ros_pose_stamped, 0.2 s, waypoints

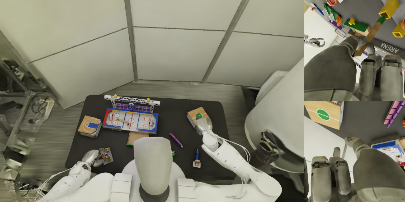R 466 -282 217, 50 -5 -86, -86 8 -50, 21, tips -48 -76 196, -44 -102 195, -28 -73 99, -8 -77 94, 10 -84 84. L 237 316 114, 28 -58 -76, 90 44 0, 8, tips -44 85 189, -44 100 187, -28 77 99, -7 79 94, 11 85 83. Camera -85 15 1320, 54 2 -84, 7 -100 2
right_pose: {position: {x: 0.4660, y: -0.2823, z: 0.2167}, orientation: {x: -0.648, y: 0.716, z: -0.194, w: 0.173}}
right_gripper: {position: 0.0208}
right_thumb: {thumb_x: -0.0479, thumb_y: -0.0755, thumb_z: 0.1957}
right_index: {index_x: -0.0441, index_y: -0.1021, index_z: 0.1951}
right_middle: {middle_x: -0.0283, middle_y: -0.0732, middle_z: 0.0993}
right_ring: {ring_x: -0.0082, ring_y: -0.0771, ring_z: 0.0941}
right_little: {little_x: 0.0102, little_y: -0.0845, little_z: 0.0841}
left_pose: {position: {x: 0.2367, y: 0.3156, z: 0.1135}, orientation: {x: 0.498, y: 0.795, z: -0.184, w: 0.293}}
left_gripper: {position: 0.0077}
left_thumb: {thumb_x: -0.0437, thumb_y: 0.0846, thumb_z: 0.1891}
left_index: {index_x: -0.0438, index_y: 0.0995, index_z: 0.1874}
left_middle: {middle_x: -0.0282, middle_y: 0.0767, middle_z: 0.0991}
left_ring: {ring_x: -0.0074, ring_y: 0.0791, ring_z: 0.0940}
left_little: {little_x: 0.0112, little_y: 0.0854, little_z: 0.0834}

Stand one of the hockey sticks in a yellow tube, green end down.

right_pose: {position: {x: 0.4663, y: -0.2832, z: 0.2168}, orientation: {x: -0.648, y: 0.716, z: -0.194, w: 0.173}}
right_gripper: {position: 0.0228}
right_thumb: {thumb_x: -0.0476, thumb_y: -0.0763, thumb_z: 0.1953}
right_index: {index_x: -0.0438, index_y: -0.1014, index_z: 0.1948}
left_pose: {position: {x: 0.2367, y: 0.3156, z: 0.1075}, orientation: {x: 0.497, y: 0.797, z: -0.179, w: 0.294}}
left_gripper: {position: 0.0000}
left_index: {index_x: -0.0437, index_y: 0.0994, index_z: 0.1873}
left_ring: {ring_x: -0.0075, ring_y: 0.0792, ring_z: 0.0939}
